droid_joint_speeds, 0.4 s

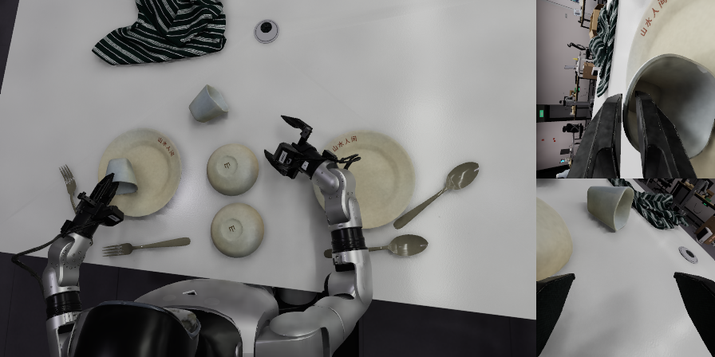R joints -16 -24 13 15 -3 -7 41, 359 -68 54, 61 73 -31, 78 -48 41, 78. L joints 26 42 20 1 29 -36 -19, 262 278 73, 90 -27 -34, -39 -19 -90, 8. Camera 145 -202 850, 15 18 -97, 4 -98 -18

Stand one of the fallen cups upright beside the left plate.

[0.00, 0.00, 0.00, 0.00, 0.00, 0.00, 0.00, 0.00, 0.04, 0.01, 0.32, -0.75, -0.88, 1.43, -0.73, 1.00]
